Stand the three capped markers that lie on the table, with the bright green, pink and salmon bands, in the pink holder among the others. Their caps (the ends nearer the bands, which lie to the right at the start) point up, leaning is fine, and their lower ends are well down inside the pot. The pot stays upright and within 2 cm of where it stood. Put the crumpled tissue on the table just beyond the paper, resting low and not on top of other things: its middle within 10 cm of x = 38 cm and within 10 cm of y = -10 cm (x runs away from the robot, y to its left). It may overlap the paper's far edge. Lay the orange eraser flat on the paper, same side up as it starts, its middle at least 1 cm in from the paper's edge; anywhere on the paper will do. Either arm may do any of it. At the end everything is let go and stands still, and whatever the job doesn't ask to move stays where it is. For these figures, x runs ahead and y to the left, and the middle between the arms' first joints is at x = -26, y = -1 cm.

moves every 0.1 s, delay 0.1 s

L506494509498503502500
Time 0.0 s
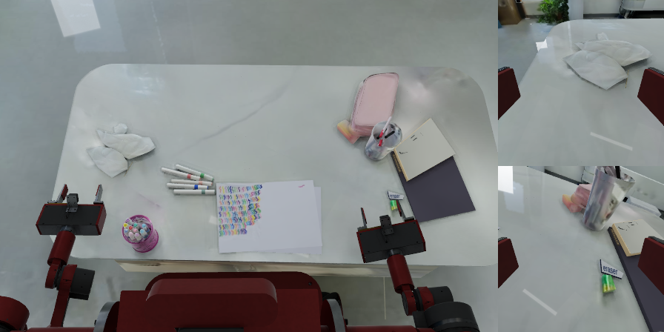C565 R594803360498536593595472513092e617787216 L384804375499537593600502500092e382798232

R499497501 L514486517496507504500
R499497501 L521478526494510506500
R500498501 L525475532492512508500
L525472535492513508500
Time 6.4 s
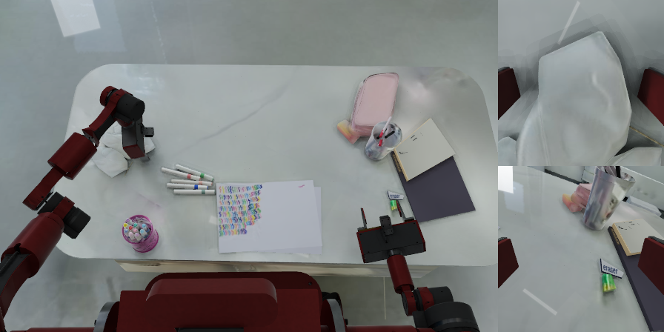C565 R594803360498536593595472513092e617787216 L419827420511599504516502401090e383751344

L500500500500500500490
L500500500500500500490
L500500500500500500490
L500500500500500500490
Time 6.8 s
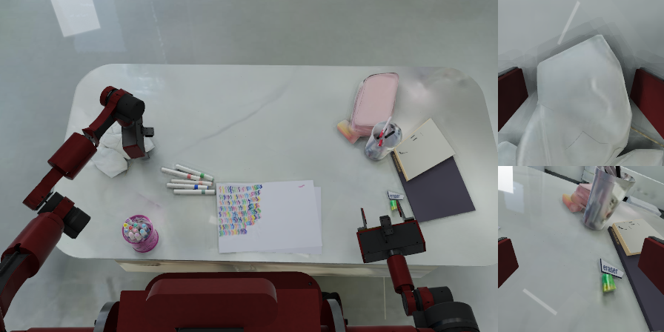C565 R594803360498536593595472513092e617787216 L419827420511599504516502401077e383751344

L500500500500500500490
L500500500500500500490
L500500500500500500490
L500500500500500500490
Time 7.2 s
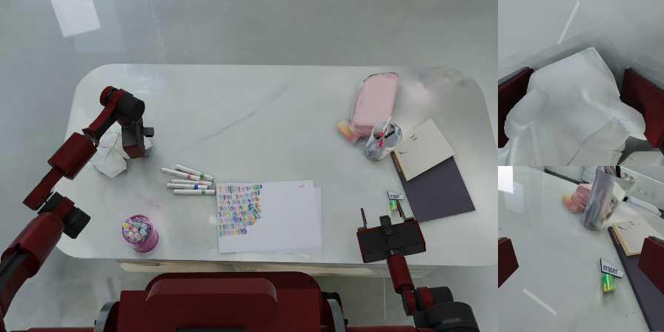C565 R594803360498536593595472513092e617787216 L419827420511599504516502401062e383751344

L500500500500500500490
L500500500500500500490
L500500500500500500490
L500500500500500500490
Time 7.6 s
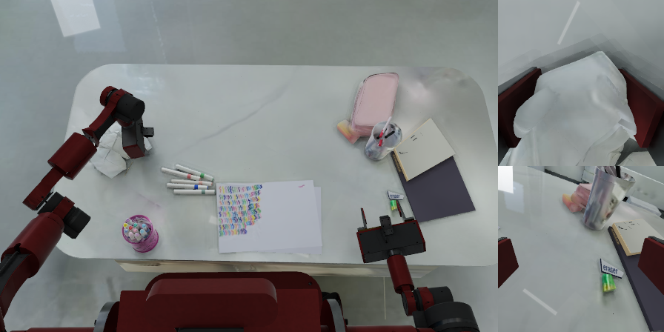C565 R594803360498536593595472513092e617787216 L419827420511599504516502401053e383751344

L500500500500500500490
L500500500500500500495
L500500500500500500495
L499500500500500500495
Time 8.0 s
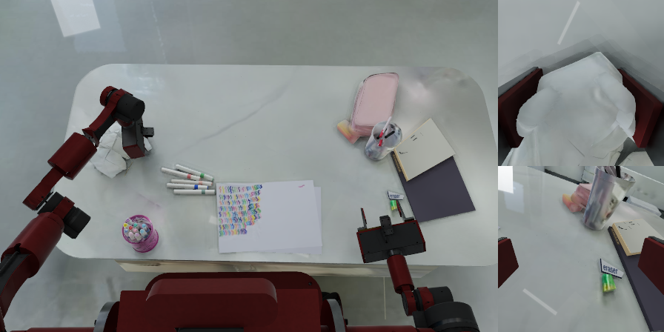C565 R594803360498536593595472513092e617787216 L419827420511599504516502401051e383751344

L500500500500500500505
hold
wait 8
L500488500
L500476500
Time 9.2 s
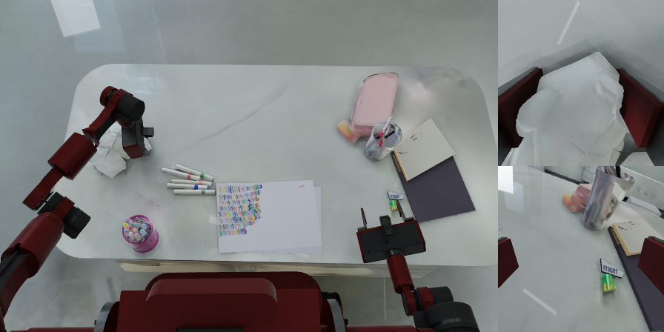C565 R594803360498536593595472513092e617787216 L419826420511599503516502401051e383751345

L510467501501502500500
L518463500502504500500
L524459501503506500500
L529456501503507500500
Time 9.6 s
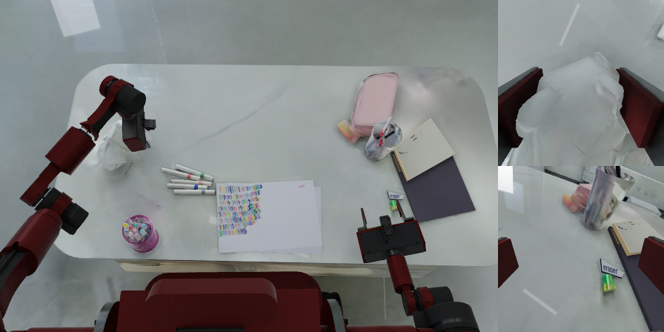C565 R594803360498536593595472513092e617787216 L424812420510599505512504401051e383747346

L530456501504507500500
L530456502504507499500
L530456501503507499500
L530456501504507500500
